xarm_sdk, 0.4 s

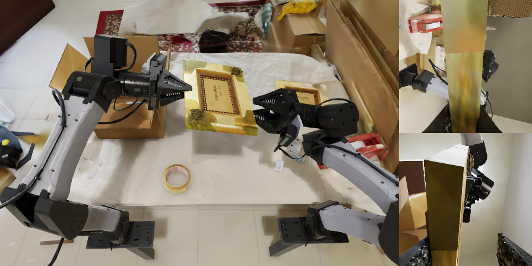R 203 -81 387, 1 98 22, 1 -22 98, 52. L 247 78 406, 5 -97 -24, 8 -24 97, 17. Camera -162 49 844, 55 0 -84, -2 -100 -1
right.set_servo_cartesian([202.5, -81.0, 387.1, 77.6, -0.6, 179.6])
right.set_gripper_position(466)
left.set_servo_cartesian([247.4, 77.8, 406.4, 104.1, 3.6, 3.9])
left.set_gripper_position(154)

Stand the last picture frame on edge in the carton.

right.set_servo_cartesian([234.9, -147.5, 343.9, 81.3, -5.2, 168.4])
right.set_gripper_position(470)
left.set_servo_cartesian([241.5, 114.1, 419.0, 104.0, 4.6, 5.9])
left.set_gripper_position(0)
